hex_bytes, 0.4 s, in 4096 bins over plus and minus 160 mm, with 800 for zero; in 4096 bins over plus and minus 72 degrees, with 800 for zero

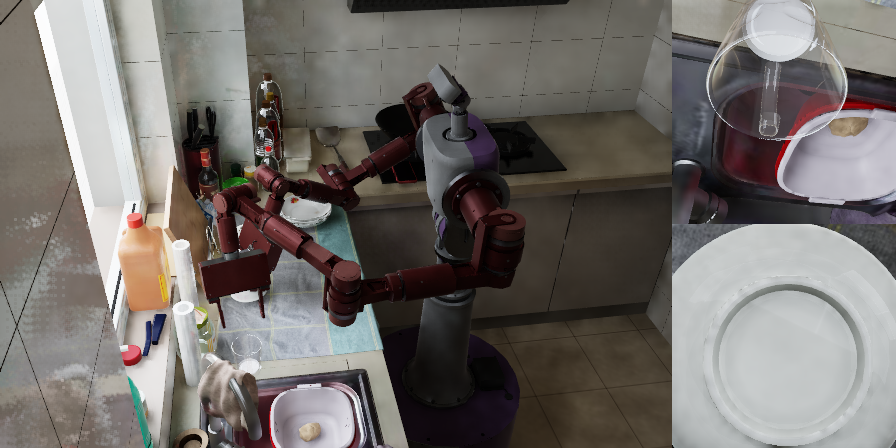R -257 1213 1495, -36 91 -22, -52 0 86, 89. L -232 1125 1232, 13 94 -32, 93 0 36, 92. Camera 1278, 0 56 83, 100 0 0

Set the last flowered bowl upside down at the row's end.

7C47FF8768017FE8017868087FB7FD802802807006
